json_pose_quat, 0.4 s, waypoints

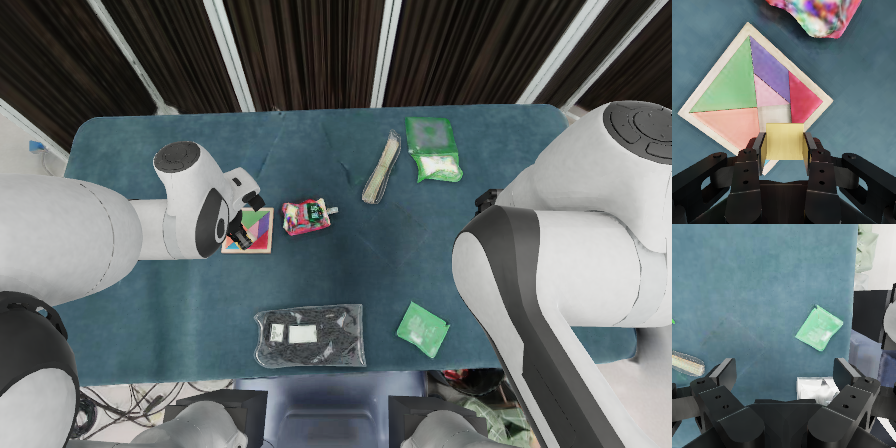R 328 -239 300, 0 1 -100, -100 -4 0, 85. L 421 215 57, -5 -5 -100, -73 -68 8, 31. Camera 160 -13 851, 36 1 -93, 4 -100 1
{"right": {"position": [0.328, -0.239, 0.300], "rotation": [0.004, -0.720, 0.694, 0.006], "gripper": 0.085}, "left": {"position": [0.421, 0.215, 0.057], "rotation": [0.035, 0.916, -0.399, -0.015], "gripper": 0.031}}

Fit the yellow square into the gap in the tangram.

{"left": {"position": [0.427, 0.215, 0.042], "rotation": [0.044, 0.931, -0.363, -0.020], "gripper": 0.000}}
